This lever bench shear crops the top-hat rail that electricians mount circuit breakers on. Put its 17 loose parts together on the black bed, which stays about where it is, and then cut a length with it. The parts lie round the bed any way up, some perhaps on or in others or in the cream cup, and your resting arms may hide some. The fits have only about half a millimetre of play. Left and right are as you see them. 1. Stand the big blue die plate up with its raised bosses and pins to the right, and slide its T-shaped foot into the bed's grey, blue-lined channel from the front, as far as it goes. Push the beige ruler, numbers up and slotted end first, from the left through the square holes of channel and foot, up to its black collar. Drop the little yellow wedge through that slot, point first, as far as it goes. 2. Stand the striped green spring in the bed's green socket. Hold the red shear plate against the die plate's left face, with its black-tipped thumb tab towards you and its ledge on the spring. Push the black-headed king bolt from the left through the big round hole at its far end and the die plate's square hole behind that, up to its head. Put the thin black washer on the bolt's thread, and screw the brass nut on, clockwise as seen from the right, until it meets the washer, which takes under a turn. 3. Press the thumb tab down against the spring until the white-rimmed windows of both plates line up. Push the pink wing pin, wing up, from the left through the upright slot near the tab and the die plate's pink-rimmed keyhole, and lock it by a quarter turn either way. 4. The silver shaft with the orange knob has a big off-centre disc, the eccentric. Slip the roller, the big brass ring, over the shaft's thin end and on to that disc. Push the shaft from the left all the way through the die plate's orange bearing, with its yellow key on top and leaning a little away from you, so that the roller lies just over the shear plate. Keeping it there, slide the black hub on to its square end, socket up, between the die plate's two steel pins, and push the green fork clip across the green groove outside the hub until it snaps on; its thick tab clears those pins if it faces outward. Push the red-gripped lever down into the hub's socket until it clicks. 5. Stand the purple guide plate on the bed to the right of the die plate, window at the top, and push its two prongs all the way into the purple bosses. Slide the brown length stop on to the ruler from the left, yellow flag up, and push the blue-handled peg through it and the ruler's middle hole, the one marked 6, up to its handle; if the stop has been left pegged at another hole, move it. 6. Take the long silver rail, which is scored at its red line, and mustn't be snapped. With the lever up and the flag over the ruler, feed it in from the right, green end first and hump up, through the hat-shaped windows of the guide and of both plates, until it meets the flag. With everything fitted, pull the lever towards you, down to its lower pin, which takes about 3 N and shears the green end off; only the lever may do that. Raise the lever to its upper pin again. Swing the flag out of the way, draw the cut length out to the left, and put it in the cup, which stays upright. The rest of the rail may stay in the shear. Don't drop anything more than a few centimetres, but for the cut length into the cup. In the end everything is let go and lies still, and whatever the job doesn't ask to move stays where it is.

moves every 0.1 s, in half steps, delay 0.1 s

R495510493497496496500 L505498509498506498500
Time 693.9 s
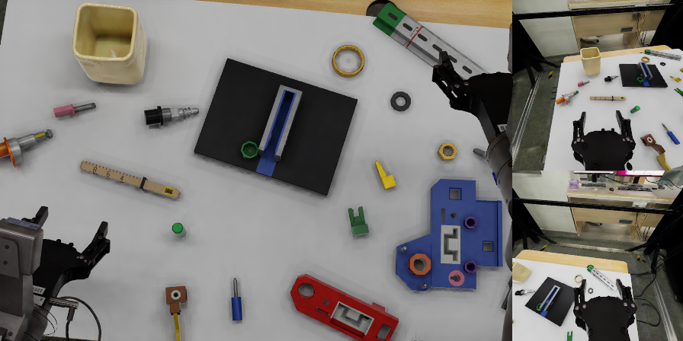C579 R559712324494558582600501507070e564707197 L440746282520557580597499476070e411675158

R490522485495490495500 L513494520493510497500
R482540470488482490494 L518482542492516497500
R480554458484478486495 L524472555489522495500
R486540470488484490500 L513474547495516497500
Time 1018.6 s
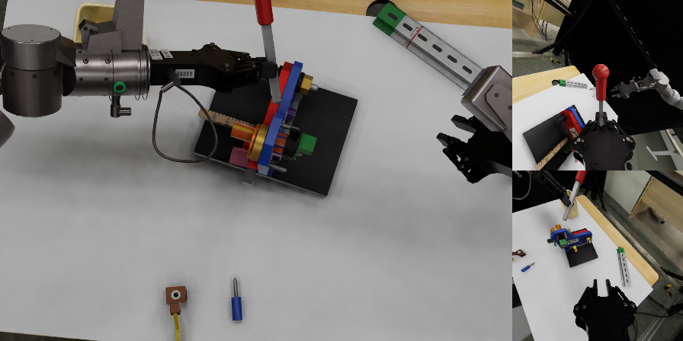C579 R553727306454577545560489579019e617664204 L503718322596527511528426439008e393684249

R472480504515472480500
R471476506515472480500
R467474507516470482500
R467474507516470482500
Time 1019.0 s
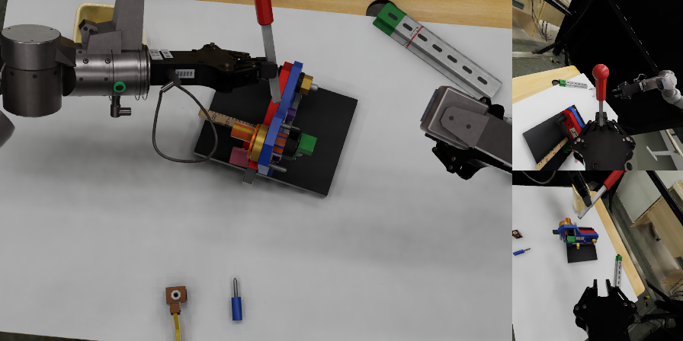C579 R548723307457579544539472588019e617664208 L503718322596527511528426439008e393684249

R467474509515472480500
R465474507515472480500
R463472507518470481500
R463472507518470481500
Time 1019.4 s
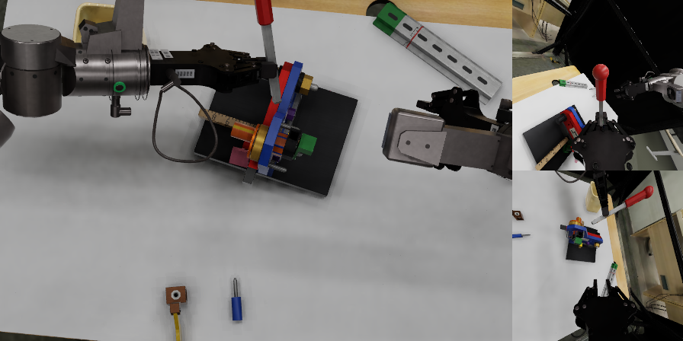C579 R542719308461580545515458589019e616665214 L503718322596527511528426439008e393684249

R463474507515472480500
R461474508515472480500
R459472510516470482500
R459472510516470482500
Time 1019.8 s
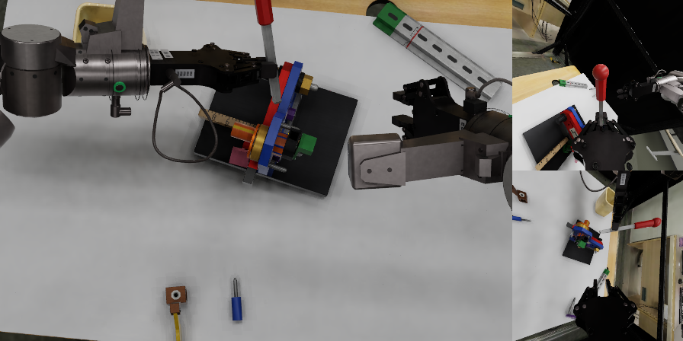C579 R535715310464581545490448585019e614666221 L503718322596527511528426439008e393684249

R461472510515470480505
R461474508515470480505
R461474510517472479500
R461474508515472480500
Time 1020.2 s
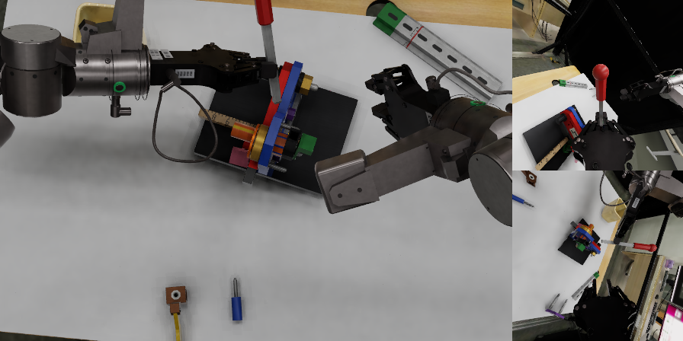C579 R528710312467582548465443574024e611667228 L503718322596527511528426439008e393684249

R461476508516470482500
R463476509516470482500
R465480509515472480500
R465478511517472479500e488472546
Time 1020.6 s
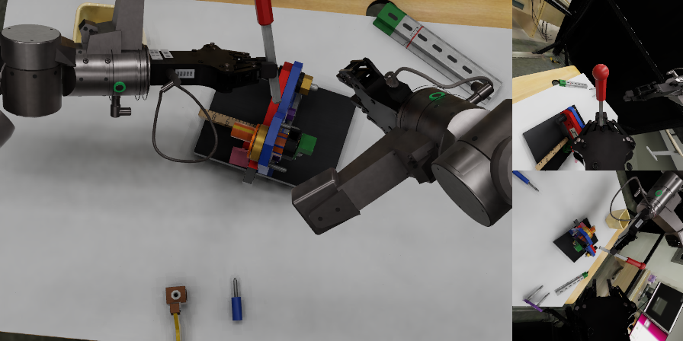C579 R521706313469581550442442558024e608665236 L503718322596527511528426439008e393684249

R465480509515470480500e490464544
R469480512517470477500
R471482512517472477500
R471486510515472480500
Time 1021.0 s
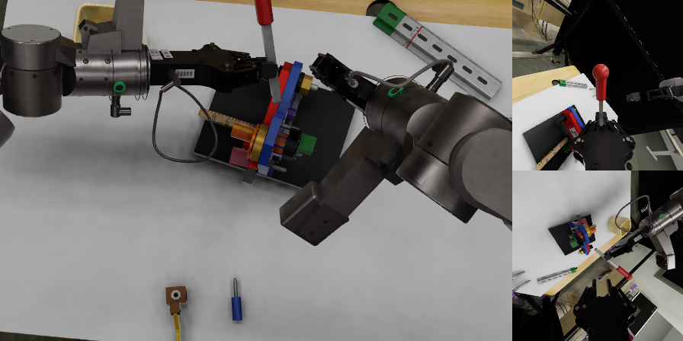C579 R515702315471580553423448537024e605661244 L503718322596527511528426439008e393684249

R471486510515472480500e487466536
R473488510515472478500e487460536
R478488513517472477500
R477490511515472480500
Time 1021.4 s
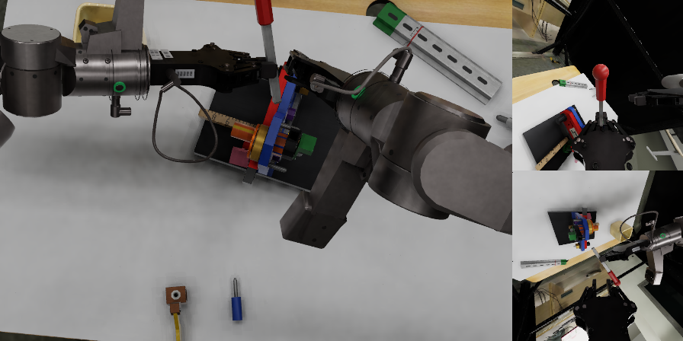C579 R510700318472578556410458514024e602656250 L503718322596527511528426439008e393684249

R477496509513472480500
R479496511515472480500e489466524
R483500510515472478500e491462521
R490500512517472477500
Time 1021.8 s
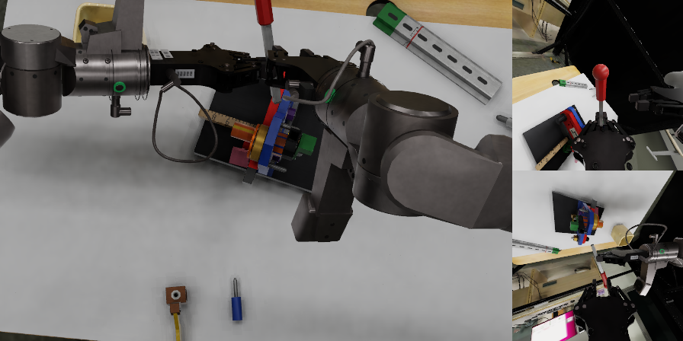C579 R506700320473577558404472491024e600652254 L503718322596527511528426439008e393684249

R489502510515472480500
R491508507513472478500
R491510509508482487500
R493510509503492495500
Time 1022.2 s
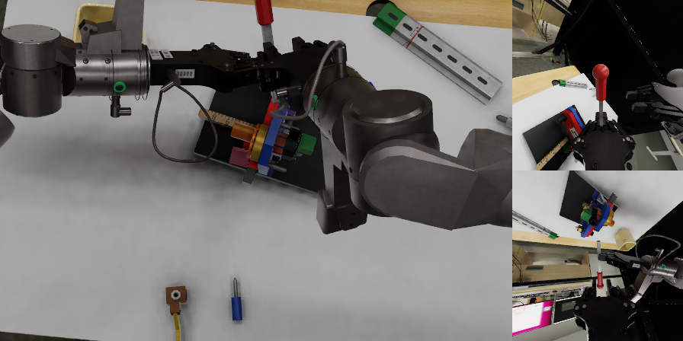C579 R504700322472575561405487472024e598649257 L503718322596527511528426439008e393684249

R495512509
R495514509502496498500
R495514507e495490507
R499512504499498496500e495490507
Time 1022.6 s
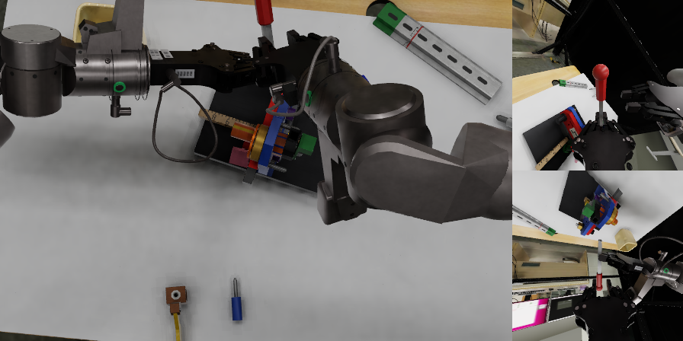C579 R503703324471574561405488470024e597649258 L503718322596527511528426439008e393684249

R500504502
hold
hold
hold
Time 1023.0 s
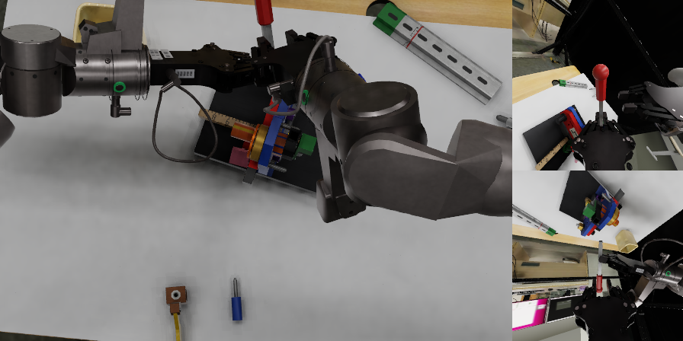C579 R503703324472574561405489470024e596648258 L503718322596527511528426439008e393684249

R497512508
R494520517498500502500
R493524519
R494522515
R495518511
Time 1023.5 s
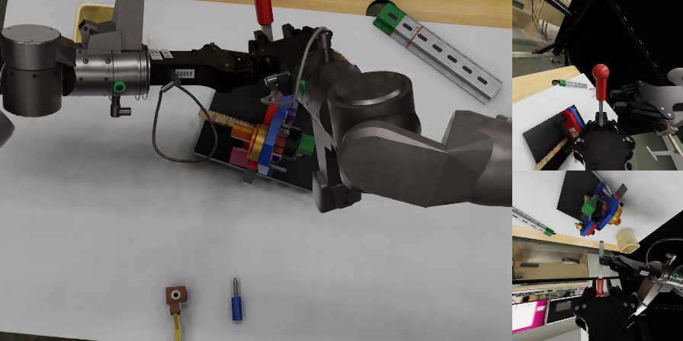C579 R502707328472574561405488470024e595649259 L503718322596527511528426439008e393684249

R497512507
R497510505
R495510507
R495512509
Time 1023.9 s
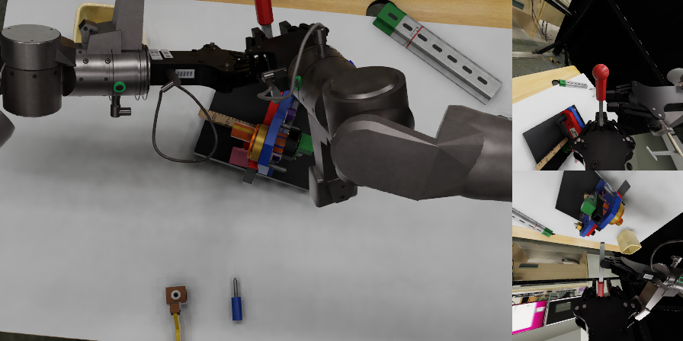C579 R501709329472574560405488470024e594650260 L503718322596527511528426439008e393684249

R495514509
R495512505
R498506502500500500476
R498502500500500500476
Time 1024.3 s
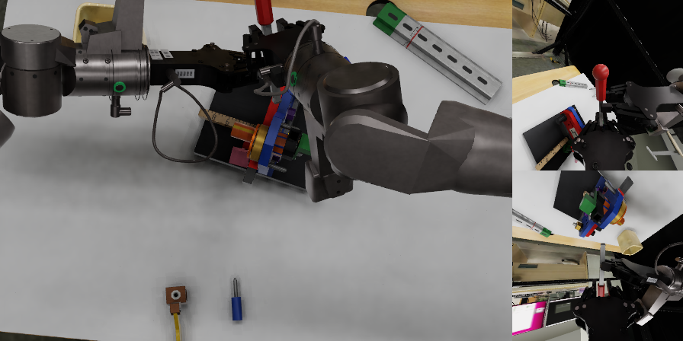C579 R500711331472574560405488470016e593651261 L503718322596527511528426439008e393684249

R500502500500500500485
R500502500500500502485
R500502500500500502485
hold
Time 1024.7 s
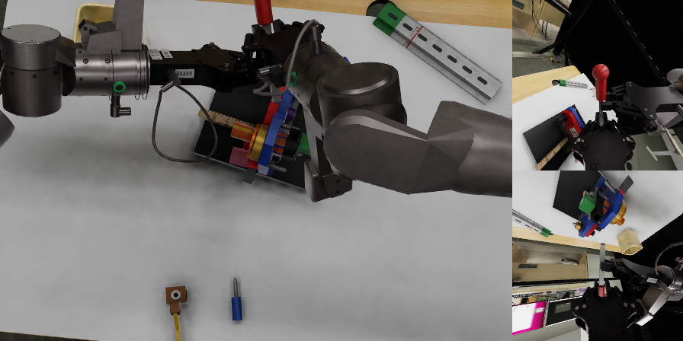C579 R500711331471574561405488470016e593651261 L503718322596527511528426439008e393684249

hold
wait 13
R500500500500500500514
R500500500500500500510
R500500500500500500508
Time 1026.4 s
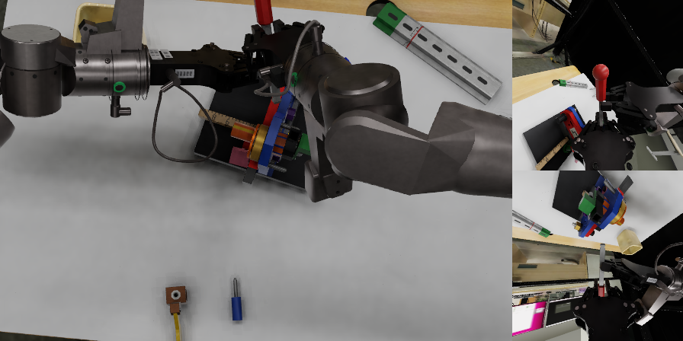C579 R500711331471574560405488470024e593651260 L503717322596527511528426439008e393684249

hold
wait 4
R503488492
R506478483
R507472479500500498500
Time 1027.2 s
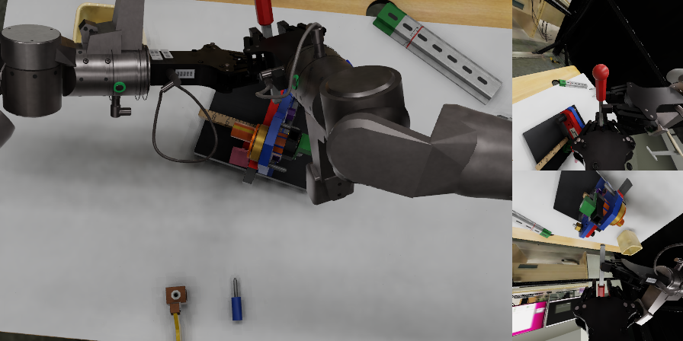C579 R501709329471574560405488470024e594650260 L503718322596527511528426439008e393684249

R507472479
R505472481
R507472481502498500500
R505482489
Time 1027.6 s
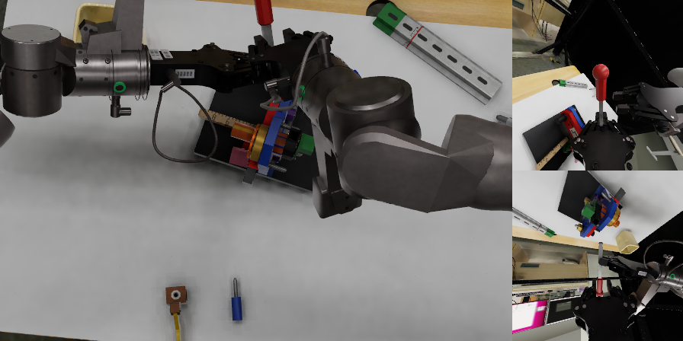C579 R502704325472574561405489470024e596648259 L503718322596527511528426439008e393684249

R501494496
hold
hold
R502500500497506505500
R502500500493514509500
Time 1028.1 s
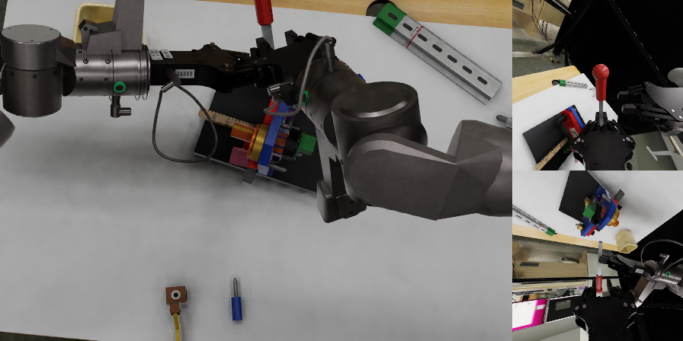C579 R503703324472574561405488471024e597648258 L503718322596527511528426439008e393684249

R504502497488522516500
R504502497485526520500
R508504497485528520500
R512506496485528520500
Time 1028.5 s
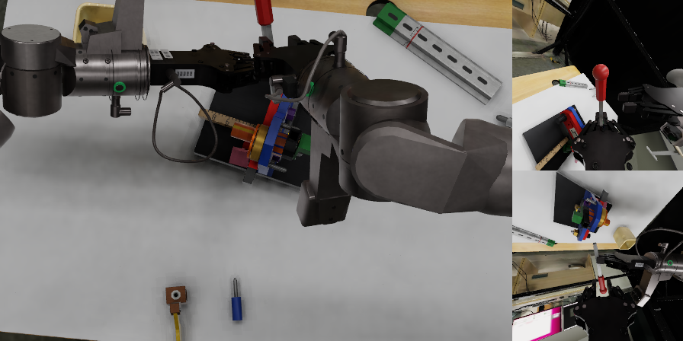C579 R504704324473576558404473490024e598651257 L503718322596527511528426439008e393684249

R515510494485528522500
R517510493485528522500
R519512491483528521500e514502486
R521512493485528520500e516498486
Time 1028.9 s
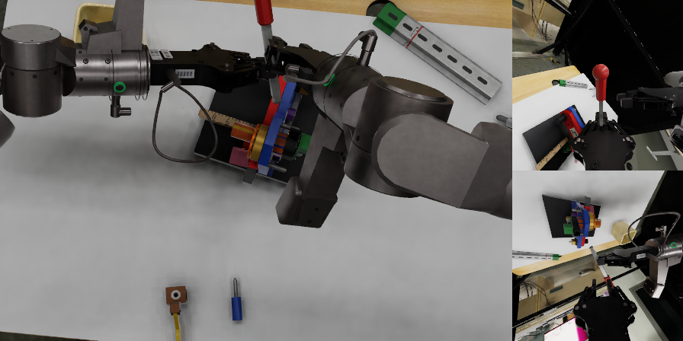C579 R507706322472579555410458514024e600653254 L503718322596527511528426439008e393684249

R523510495487528520500
R525514490485528520500
R525514488483528523500
R527514488483528523500
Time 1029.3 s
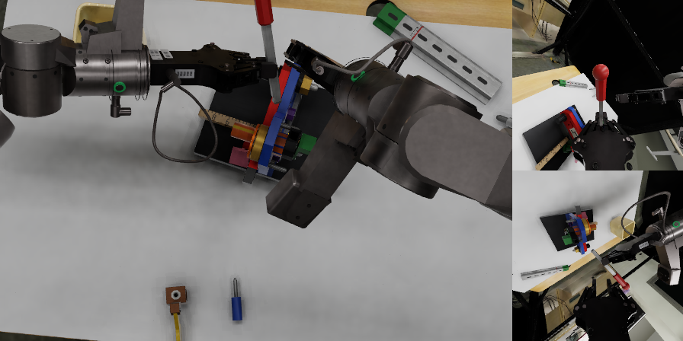C579 R512708321471580552423448537024e603655249 L503718322596527511528426439008e393684249

R531516490485528522500
R531516490485528522500
R533518487485528520500
R533518487485528520500
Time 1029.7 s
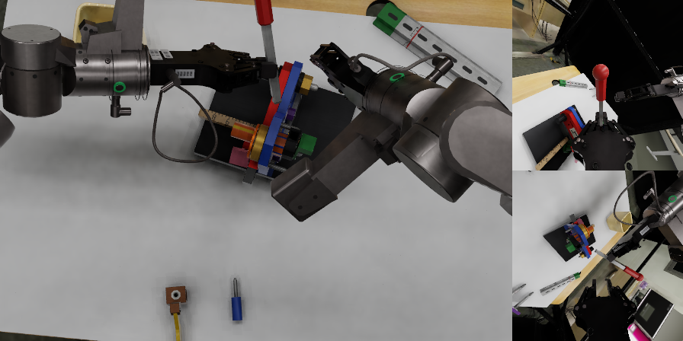C579 R518711319469581550442442557024e608657243 L503718322596527511528426439008e393684249

R535520487485528520500
R537518489485530520500
R536518487485530522500 L506502499500508502492
R536520487485528522500 L514504498500514502492
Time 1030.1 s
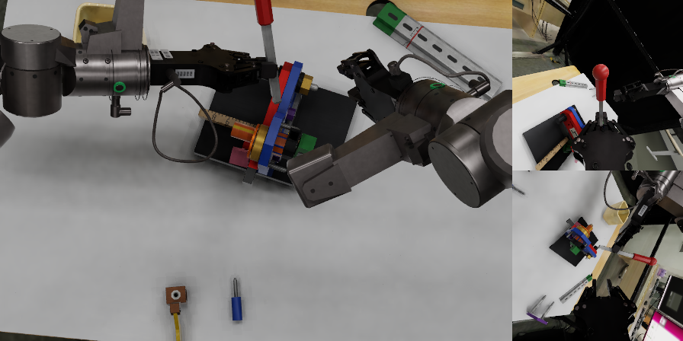C579 R525714316466581548465442573024e611658235 L503718322596527509527426438008e394684251

R538522486483528521500 L533506501503518504492
R539520488485528520500 L549510501503520506492
R541520488485530520500 L561510499501520506492
R540522486483530521500 L563510501501520504492
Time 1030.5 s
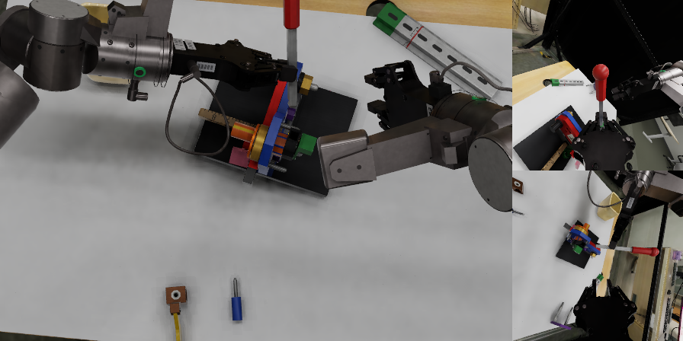C579 R532718313463581546490448585024e615659227 L512720321595530496521428434008e402683259

R539520488485528520500 L553510501503522504492
R541520490485528520500 L541508502503524506492
R541520488485530520500 L521504505501514506492
R541520488485530520500 L509500505
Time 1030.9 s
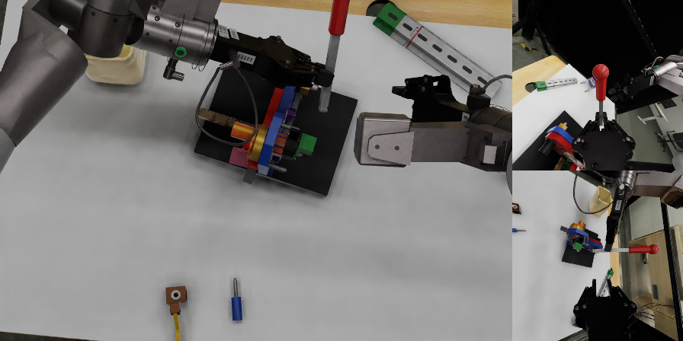C579 R539721311459579545516458589024e618657220 L520721321593533483513429431008e411681267

R536520487485528520500
R537520489485528520500
R535518489483530521500
R535518491482530519500
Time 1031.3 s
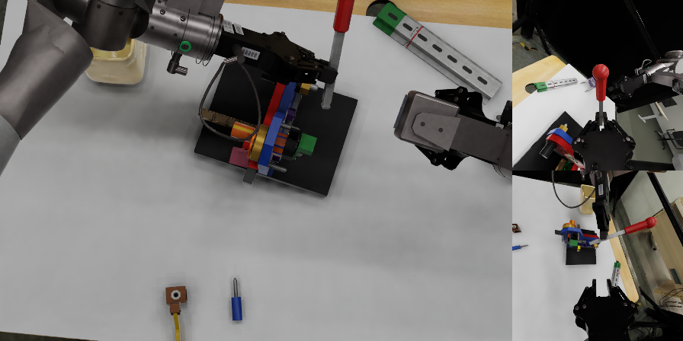C579 R545725309456578544541473587024e619655214 L520721321593534483513429431008e412680268

R533516491484528518500
R533516491485528520500
R531516492485528520500
R529516492485530520500
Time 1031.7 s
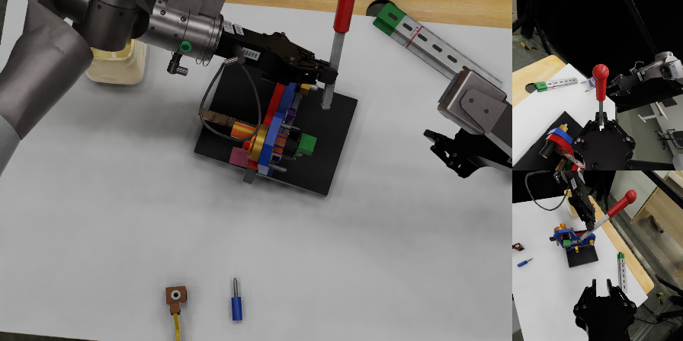C579 R551727307453576545561491579024e620653210 L520721321593534483513429431008e412680268

R516510496492518511500
R516508496491516509500
R514506496488520516500
R516508498492516511500
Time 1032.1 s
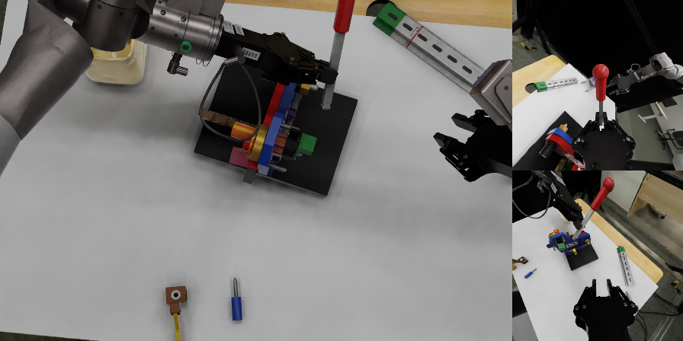C579 R554729306452575546572504569024e621652208 L520721321593534483513429431008e412680268

R514506498492518511500
R512506496488522516500
R512506498492518511500
R512506498490520514500
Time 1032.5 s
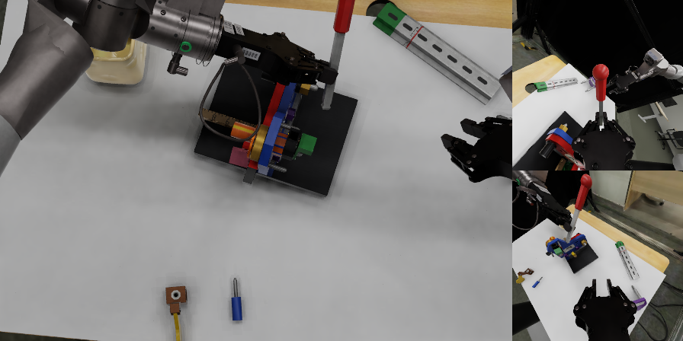C579 R556730305451573547579515559024e621651207 L520721321593534483513429431008e412680268

R510504497487526520500
R512504498485528520500
R508504499485528520500
R504502501492516511500
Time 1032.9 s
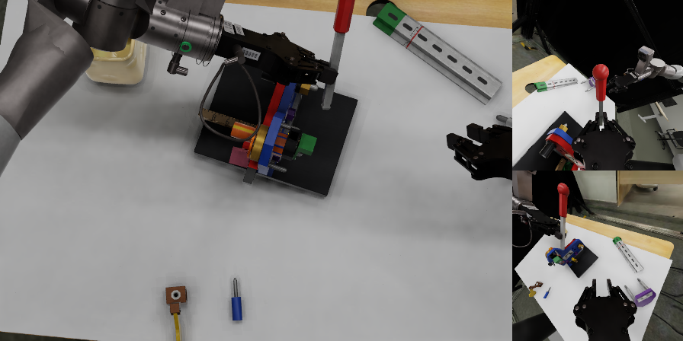C579 R558730305449571549585534540024e621650206 L520721321593534483513429431008e412680268

R504502499
hold
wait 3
R500500500503494493500
R498500500507488489500
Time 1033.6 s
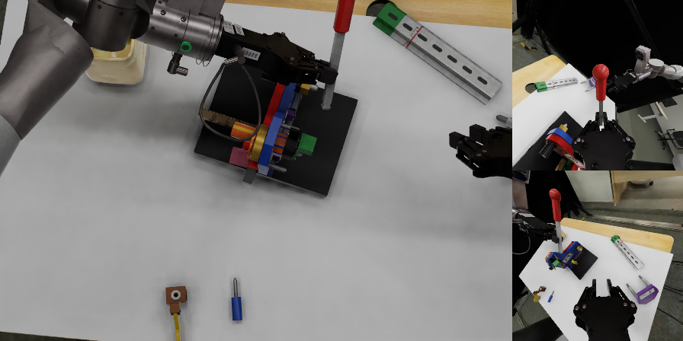C579 R559731305450571549586533539024e621650205 L520721321593534483513429431008e412680268

R494496501510480484500
R492496501511474478500
R488492502513472478500
R484488502513472478500
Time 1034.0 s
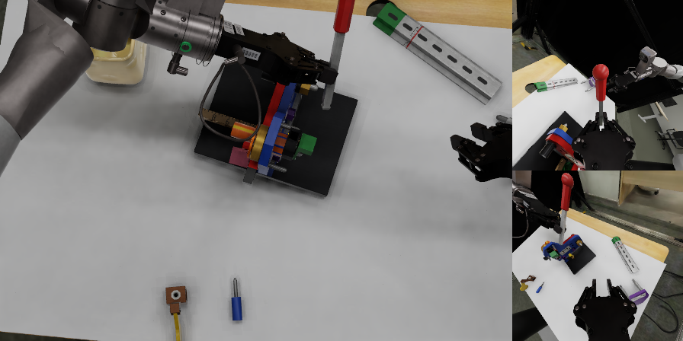C579 R558730305453575547581516556024e621650206 L520721321593534483513429431008e412680268

R484488502513472478500
R482486505513472478500
R482484505513472478500
R479482505513472478500
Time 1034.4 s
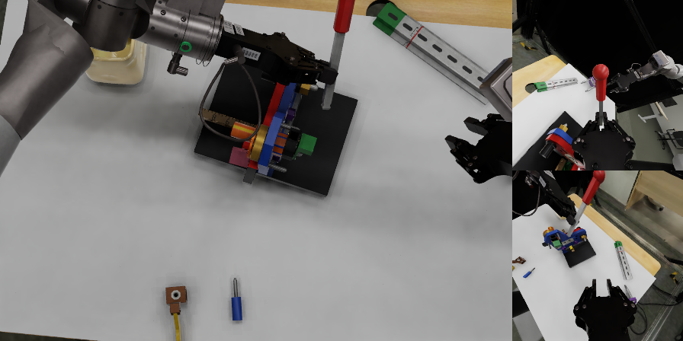C579 R556728305457579545569497572024e621651208 L520721321593534483513429431008e412680268

R476482503513472478500
R474480504513472478500
R475478506513472478500
R473476506513472478500
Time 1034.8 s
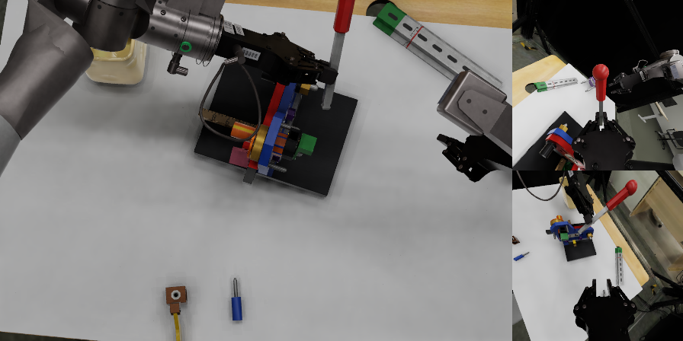C579 R553725306462582544551479583024e621652211 L520721321593534483513429431008e412680268

R471476506513472478500
R471476506513472478500
R471476508513472478500
R471476508513472478500
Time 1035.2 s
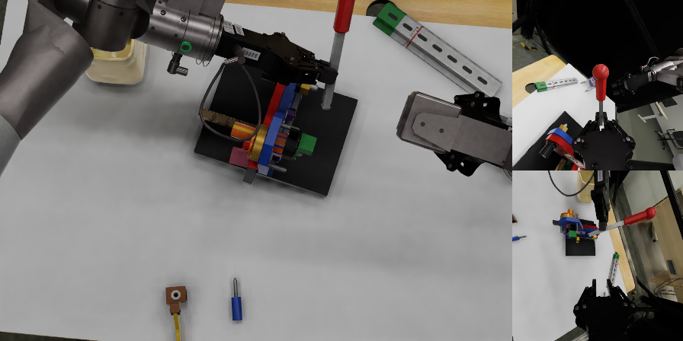C579 R548721307468584544529464589024e620654216 L520721321593534483513429431008e412680268

R469474508513472478500
R469474507513472478500
R467474509513472480500
R467474509513470478500
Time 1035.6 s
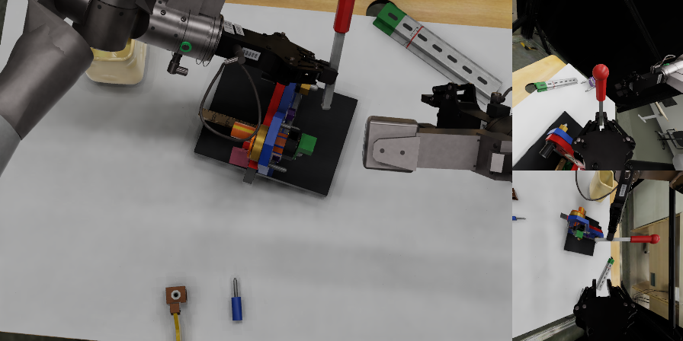C579 R544717308474585545504454589024e618655222 L520721321593534483513429431008e412680268

R469474508515470478500
R467474509515470478500e488508530
R469476508513472478500e486508532
R467476509513472478500
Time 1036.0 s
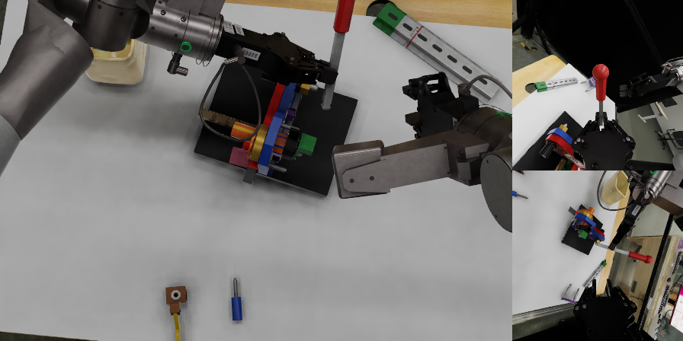C579 R539712310479585549478447582024e616655228 L520721321593534483513429431008e412680268

R469478508513470478500
R469478508513470478500
R471480510513472478500
R469480510513472478500
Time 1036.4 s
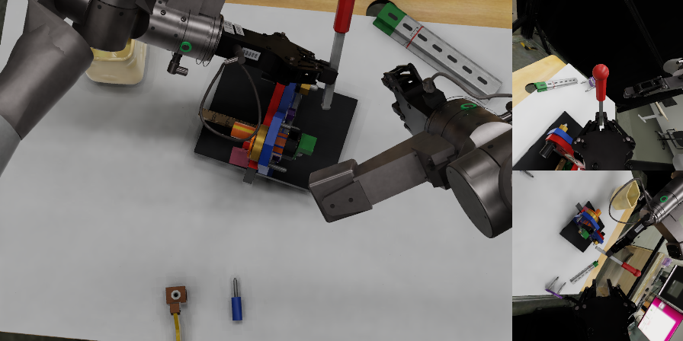C579 R534708312483583552453446570024e613654234 L520721321593534483513429431008e412680268

R473482510513470476500
R473484510515470476500
R475486510515472478500
R475488508513472478500e488470532
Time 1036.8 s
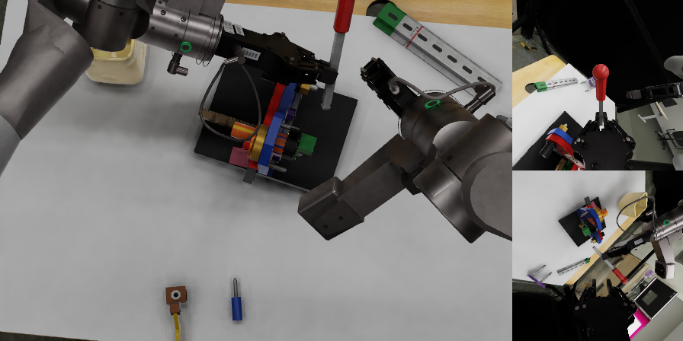C579 R529705314486581557431451553024e611652240 L520721321593534483513429431008e412680268

R479490509513472476500e488464532
R482486515515470476500
R482490513513472476500
R484494512513472476500
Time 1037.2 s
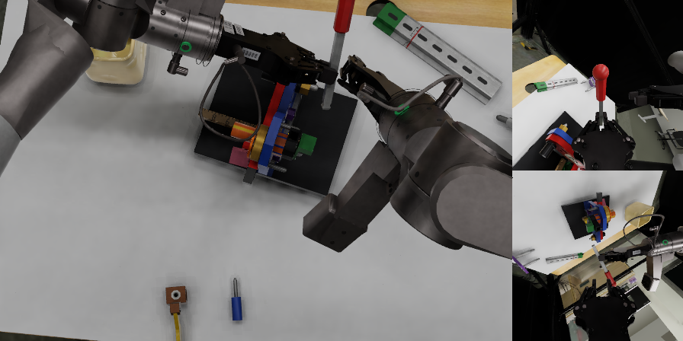C579 R526703317488578562414460533024e609648245 L520721321593534483513429431008e412680268

R486500512513472476500
R488502512513472476500e490474518
R487504510513472476500e492470517
R492502513513472476500
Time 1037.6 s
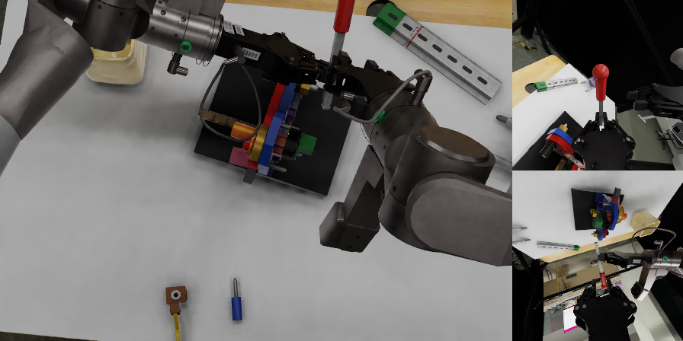C579 R524704319488574566404475511024e607645248 L520721321593534483513429431008e412680268

R494508513508482485500
R495510511503492495500
R495512509502496498500
R497512508501496496500
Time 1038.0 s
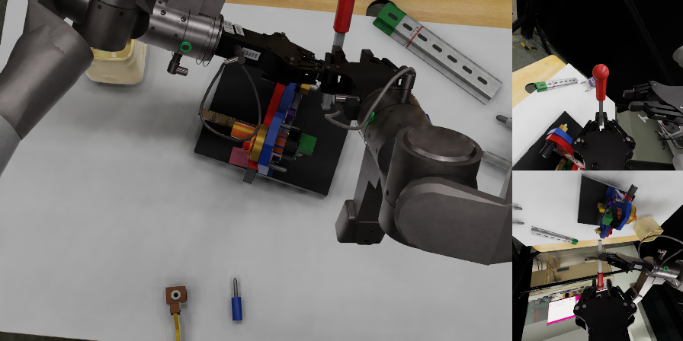C579 R523705322488572568402481502024e606643250 L520721321593534483513429431008e412680268

R495514509
R495510507
R496506503e495488507
R496502501e497488505
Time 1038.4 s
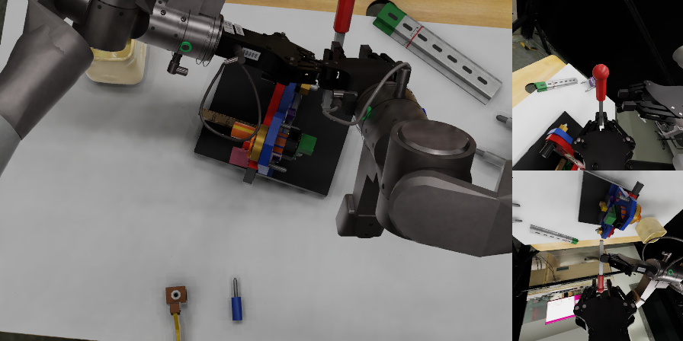C579 R523707323488572568402482501024e605643251 L520721321593534483513429431008e412680268

hold
hold
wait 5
R497510508502498500500
R496520517
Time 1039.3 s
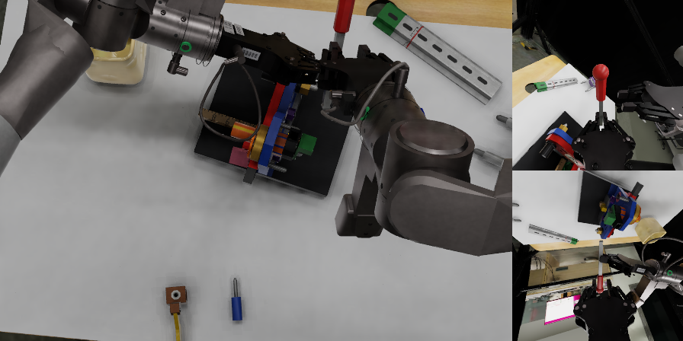C579 R522707324487571569402482500024e605642251 L520721321593534483513429431008e412680268

R499518510
R497516510498500502500
R496516513
R500516512
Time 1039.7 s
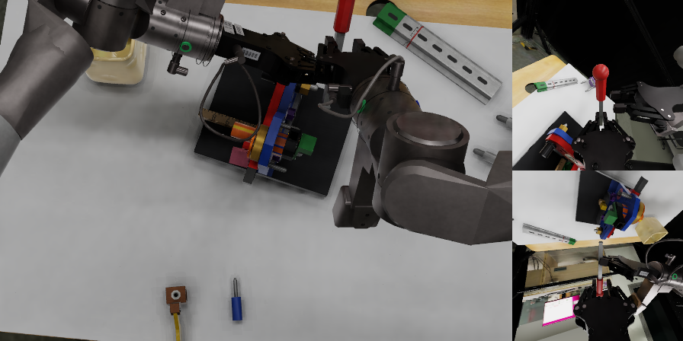C579 R522711327486572568402481500024e604643252 L520721321593534483513429431008e412680268

R499510506
R499508506
R499510508
R499512508
